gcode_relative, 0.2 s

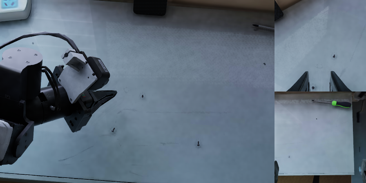R 272 -273 318, 46 1 -89, 1 -100 -1, 98. L 301 64 55, 52 -72 -47, -81 -59 1, 27. Camera 2 0 718, 41 1 -91, 8 -100 3

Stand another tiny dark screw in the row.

T2 G91 G1 X-4.3 Y-1.9 Z2.5 A5.2 B5.9 C2.9 S27.5
